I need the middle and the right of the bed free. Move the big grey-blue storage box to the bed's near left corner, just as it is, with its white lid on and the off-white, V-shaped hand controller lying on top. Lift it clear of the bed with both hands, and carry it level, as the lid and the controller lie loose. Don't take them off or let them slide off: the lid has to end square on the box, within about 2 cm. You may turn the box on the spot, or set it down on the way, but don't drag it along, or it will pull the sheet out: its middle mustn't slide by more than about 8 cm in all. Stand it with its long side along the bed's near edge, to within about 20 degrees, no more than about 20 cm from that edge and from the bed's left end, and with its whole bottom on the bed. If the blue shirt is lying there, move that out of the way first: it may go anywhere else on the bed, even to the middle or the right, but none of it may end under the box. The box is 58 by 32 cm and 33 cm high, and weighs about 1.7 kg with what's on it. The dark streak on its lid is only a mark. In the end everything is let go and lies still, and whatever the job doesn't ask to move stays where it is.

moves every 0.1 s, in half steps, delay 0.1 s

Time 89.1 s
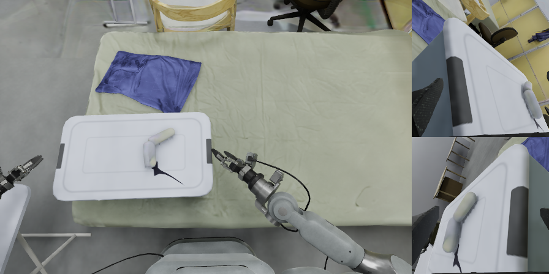C570 R512720314433526569550585517101e636699207 L354720308562525575551415486101e365659196

R502504500 L496506496
L498504498
hold
hold
hold
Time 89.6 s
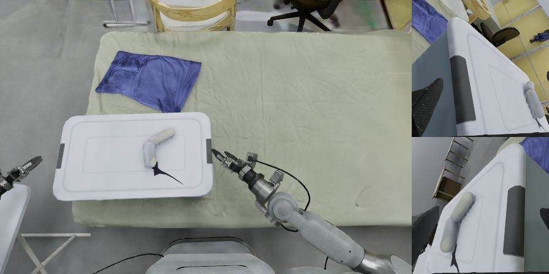C570 R512721314433527569551585517101e636699207 L354721308561526575552416487101e365659196

hold
hold
hold
hold
hold
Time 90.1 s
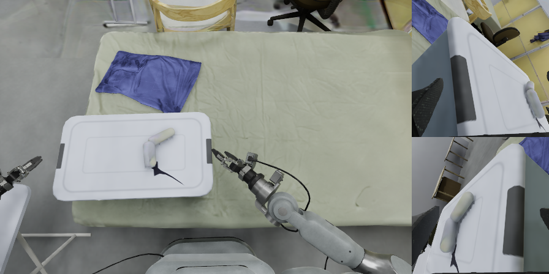C570 R512721314433527569551585516101e636699207 L354721308561526575552416487101e365659196

hold
hold
hold
hold
hold
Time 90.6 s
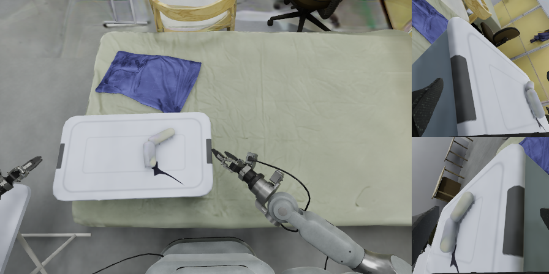C570 R512721314433527569551585516101e636699207 L354721308561526575552416487101e365659196

done
